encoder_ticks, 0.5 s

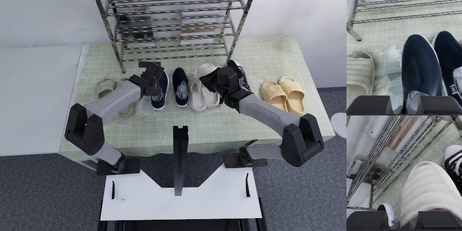R joints 28 71 42 5 12 61, 352 -114 178, 89 22 -40, -18 -63 -76, 9. L joints -35 87 66 -32 -23 -23, 328 128 130, 67 0 -74, -6 -100 -6, 8. Camera -190 43 879, 45 -1 -89, -5 -100 -1
2361,2860,2530,2106,2187,2744,9,1644,3042,2800,1680,1784,1784,8

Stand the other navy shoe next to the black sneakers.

2517,2963,2630,2110,2353,2821,0,1762,2941,2832,1644,1876,1885,0
